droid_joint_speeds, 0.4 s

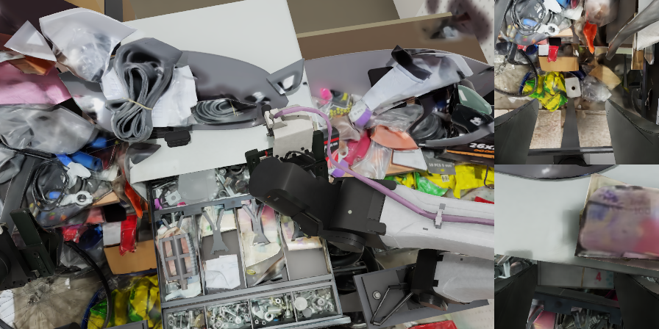R joints 59 73 45 -19 40 37, 243 -89 1272, 82 11 -56, 12 -99 -3, 75. L joints 6 33 50 -59 7 3, 174 310 1345, 74 -5 -67, -2 -100 5, 68. Camera 1 -9 1916, 37 -4 -93, -19 -98 -4

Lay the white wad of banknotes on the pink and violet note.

[0.00, 0.01, 0.01, -0.01, 0.00, 0.00, 0.31, 0.00, 0.00, 0.00, 0.00, 0.00, 0.00, 0.21]
